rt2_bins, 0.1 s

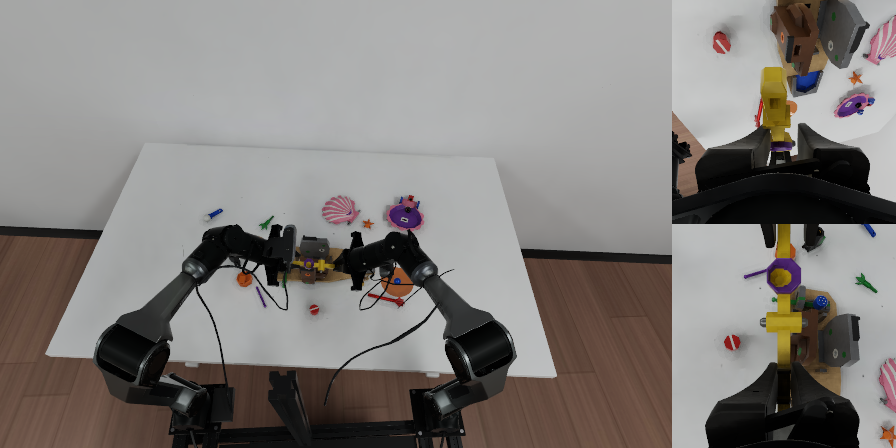R 301 -49 204, 21 57 -79, 97 0 25, 10. L 297 63 238, 23 -57 -79, 96 0 28, 22. Camera -156 -22 1053, 57 -2 -82, 1 -100 3

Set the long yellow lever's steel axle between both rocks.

0 130 128 127 127 128 128 255 127 130 129 129 130 127 196
